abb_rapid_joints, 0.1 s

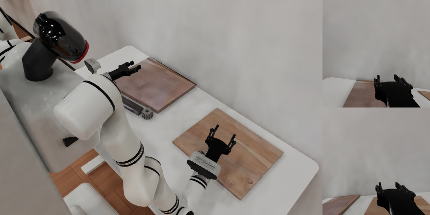R joints 11 116 -20 -7 107 89 -144, 408 -333 170, 97 19 14, 22 -95 -20, 59. L joints -17 -122 120 20 -31 64 -17, 488 217 145, 98 -19 6, -20 -96 22, 59. Camera -174 -562 894, 52 47 -71, 68 -73 1
T_ROB_R: MoveAbsJ [11.0,116.3,-20.0,-6.5,106.9,88.8,-143.9], vmax, fine, tool0;
T_ROB_R: g_MoveTo 59.4;
T_ROB_L: MoveAbsJ [-17.1,-121.7,119.5,19.9,-31.1,64.0,-16.8], vmax, fine, tool0;
T_ROB_L: g_MoveTo 59.4;

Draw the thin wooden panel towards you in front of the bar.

T_ROB_R: MoveAbsJ [6.1,125.1,-23.0,-34.1,102.6,79.7,-125.7], vmax, fine, tool0;
T_ROB_L: MoveAbsJ [-9.6,-118.7,121.3,41.5,-30.8,46.7,-10.3], vmax, fine, tool0;
